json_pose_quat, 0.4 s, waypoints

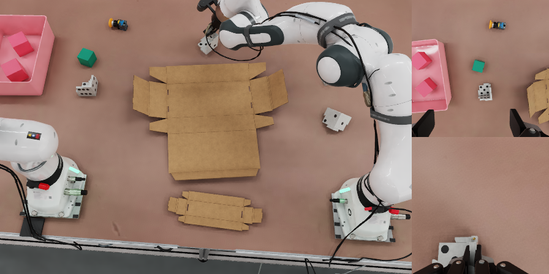R 639 33 63, 26 32 -91, 76 -65 0, 9. L 506 512 505, 0 2 -100, -3 -100 -2, 89. Camera -302 3 1166, 39 1 -92, 7 -100 2
{"right": {"position": [0.639, 0.033, 0.063], "rotation": [0.091, -0.887, -0.410, -0.191], "gripper": 0.009}, "left": {"position": [0.506, 0.512, 0.505], "rotation": [0.011, -1.000, 0.014, 0.001], "gripper": 0.089}}

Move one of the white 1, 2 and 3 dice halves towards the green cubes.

{"right": {"position": [0.593, -0.093, 0.142], "rotation": [0.092, -0.846, -0.498, -0.165], "gripper": 0.000}}
